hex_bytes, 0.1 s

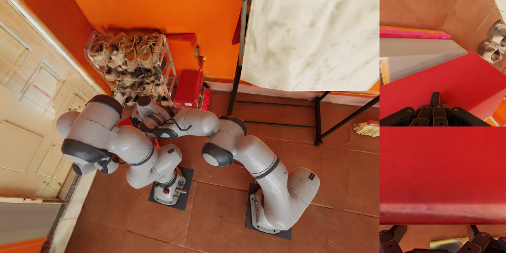R -386 1070 474, -23 97 -1, -50 -11 86, 88. L -544 1057 377, 24 75 62, -44 -49 75, 0. Camera 1326, -11 91 41, 99 12 0

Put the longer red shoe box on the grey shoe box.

8208098428088027E900B8447E98087FD8167F8FFA
